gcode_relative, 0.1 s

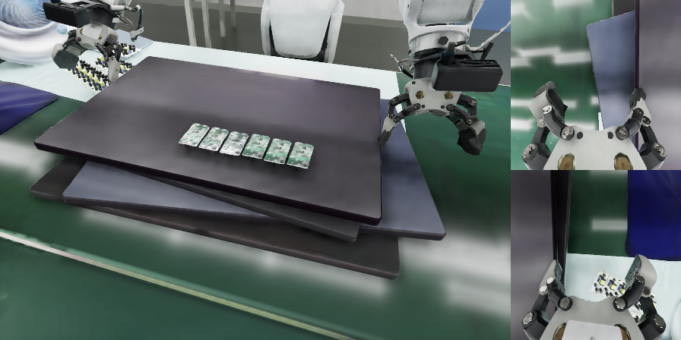R 467 -360 60, 67 -12 -74, -3 -99 13, 119. L 527 312 57, 67 10 -74, -1 -99 -13, 118. Camera 955 150 364, -70 -19 -68, -27 96 1

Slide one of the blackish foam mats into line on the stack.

T1 G91 G1 X-1.4 Y-0.3 Z-0.4 A-0.1 B0.0 C-0.2 S120.2
T2 G91 G1 X1.2 Y-0.3 Z-0.2 A0.1 B0.0 C0.1 S120.2
